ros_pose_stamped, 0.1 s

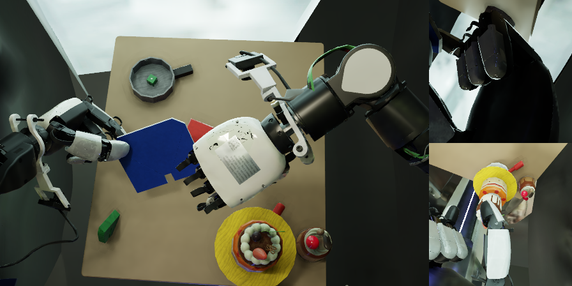R 320 -29 224, -51 -17 -84, 47 -87 -11, 35, tips 43 103 66, 46 43 73, 22 75 5, 35 74 -9, 46 75 -28. L 413 148 111, 20 -97 13, 80 8 -59, 4, tips 40 -88 68, 38 -57 70, 22 -73 14, 36 -74 -2, 50 -73 -16. Camera 174 10 870, 31 -1 -95, 5 -100 3
right_pose: {position: {x: 0.3201, y: -0.0294, z: 0.2241}, orientation: {x: 0.927, y: 0.250, z: -0.279, w: 0.015}}
right_gripper: {position: 0.0352}
right_thumb: {thumb_x: 0.0431, thumb_y: 0.1032, thumb_z: 0.0664}
right_index: {index_x: 0.0458, index_y: 0.0426, index_z: 0.0728}
right_middle: {middle_x: 0.0218, middle_y: 0.0746, middle_z: 0.0051}
right_ring: {ring_x: 0.0350, ring_y: 0.0745, ring_z: -0.0088}
right_little: {little_x: 0.0462, little_y: 0.0746, little_z: -0.0281}
left_pose: {position: {x: 0.4133, y: 0.1482, z: 0.1106}, orientation: {x: 0.236, y: 0.617, z: -0.635, w: 0.401}}
left_gripper: {position: 0.0035}
left_thumb: {thumb_x: 0.0399, thumb_y: -0.0884, thumb_z: 0.0680}
left_index: {index_x: 0.0381, index_y: -0.0572, index_z: 0.0697}
left_middle: {middle_x: 0.0219, middle_y: -0.0732, middle_z: 0.0138}
left_ring: {ring_x: 0.0355, ring_y: -0.0740, ring_z: -0.0018}
left_little: {little_x: 0.0504, little_y: -0.0731, little_z: -0.0161}

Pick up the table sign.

right_pose: {position: {x: 0.3219, y: -0.0258, z: 0.2282}, orientation: {x: 0.937, y: 0.267, z: -0.225, w: 0.007}}
right_gripper: {position: 0.0317}
right_thumb: {thumb_x: 0.0431, thumb_y: 0.1037, thumb_z: 0.0665}
right_index: {index_x: 0.0458, index_y: 0.0422, index_z: 0.0729}
left_pose: {position: {x: 0.4120, y: 0.1328, z: 0.1285}, orientation: {x: 0.347, y: 0.571, z: -0.634, w: 0.390}}
left_gripper: {position: 0.0000}
left_thumb: {thumb_x: 0.0398, thumb_y: -0.0890, thumb_z: 0.0683}
left_index: {index_x: 0.0382, index_y: -0.0568, index_z: 0.0699}
